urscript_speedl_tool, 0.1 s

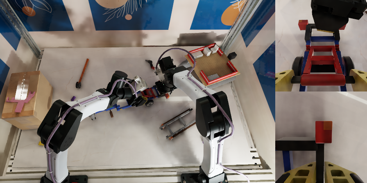R 138 866 483, -8 96 25, 93 -1 37, 8. L 27 828 441, 76 57 31, 38 1 -93, 67. Camera 905, 0 88 48, 100 0 0

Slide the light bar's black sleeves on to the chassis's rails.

speedl(in_tool([0.000, 0.000, 0.000, 0.00, 0.00, 0.00]), a=5) # right
rq_move(255) # right
speedl(in_tool([0.000, 0.000, 0.000, 0.00, 0.00, 0.00]), a=5) # left
rq_move(182) # left
